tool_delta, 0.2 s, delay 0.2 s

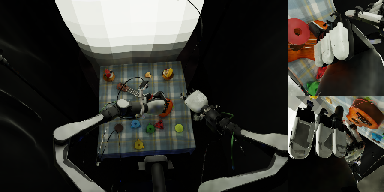R 231 1027 347, -42 91 -1, 49 22 -84, 93, tips 37 135 71, 40 13 87, 26 79 3, 39 82 -12, 57 74 -22. L 53 1031 404, 8 80 59, 98 3 -18, 42, tips 22 -106 82, 23 -42 87, 19 -76 14, 35 -76 4, 52 -75 -7. Camera 1095, -1 93 37, 100 1 0

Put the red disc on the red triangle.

R500500500 L453519467483500523494t500499500i500500500
